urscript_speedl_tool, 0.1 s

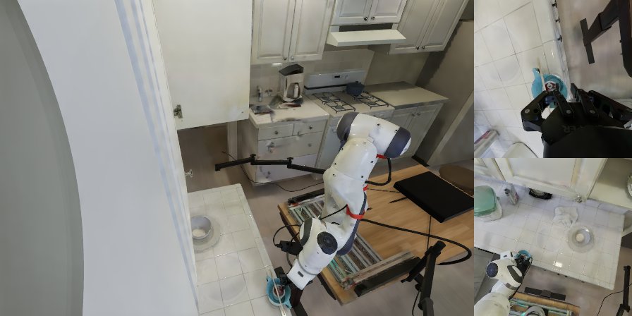R 209 980 427, -23 97 3, 97 23 3, 34. Camera 1043, 0 60 80, 100 0 0

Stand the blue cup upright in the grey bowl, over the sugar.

speedl(in_tool([-0.001, 0.003, -0.005, 0.01, 0.01, -0.04]), a=5)
rq_move(157)
